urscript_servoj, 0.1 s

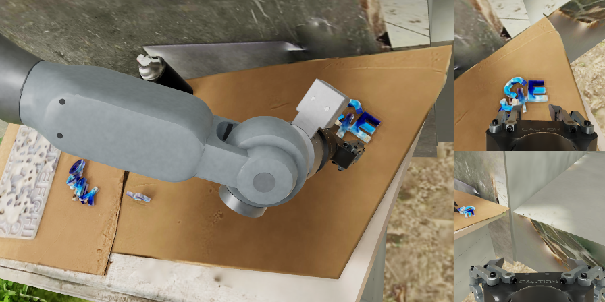R joints -108 44 86 87 30 -7 -71, 296 -557 223, 70 41 -58, 51 -86 1, 101. L joints -25 -80 96 -97 -124 9 -57, 461 -50 61, 48 -9 -87, -54 -81 -22, 43. Camera 175 -202 704, 33 47 -82, 18 -88 -44
servoj([-1.8795, 0.7664, 1.4989, 1.5135, 0.5321, -0.1309, -1.2374]) # right
rq_move(0) # right
servoj([-0.4367, -1.4033, 1.6836, -1.6978, -2.1602, 0.1526, -0.9917]) # left
rq_move(146) # left

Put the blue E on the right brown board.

servoj([-0.3897, -1.3828, 1.6355, -1.6882, -2.1194, 0.1945, -1.0146]) # left
